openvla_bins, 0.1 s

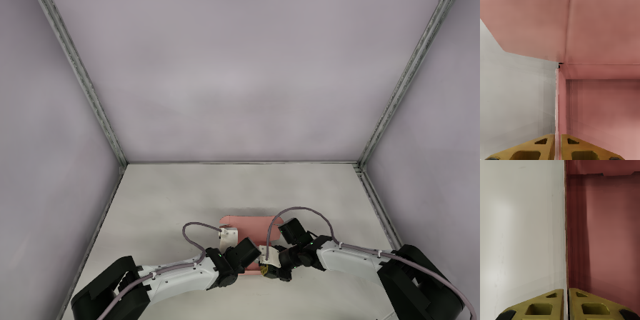R 78 361 790, -65 54 53, -2 -71 71, 1. L -39 318 806, -3 14 99, 100 1 3, 2. Camera 861, 1 -70 -71

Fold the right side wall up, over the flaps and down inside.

128 128 128 128 128 128 0 128 128 128 128 128 128 0
